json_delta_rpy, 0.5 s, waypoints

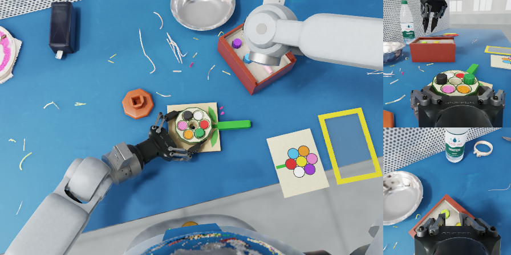R 557 -236 104, 47 -19 -86, -37 -93 0, 28. L 359 -45 21, 41 -85 -33, -90 -44 0, 90. Camera 80 2 1021, 27 -4 -96, -13 -99 0

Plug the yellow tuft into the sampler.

{"right": {"position": {"x": -28.8, "y": -9.4, "z": -21.1}, "rotation": {"roll": 0.1, "pitch": 0.2, "yaw": -13.6}, "grip": 0.27}, "left": {"position": {"x": -0.1, "y": 1.2, "z": -1.9}, "rotation": {"roll": 0.3, "pitch": 0.3, "yaw": 0.1}, "grip": 0.49}}
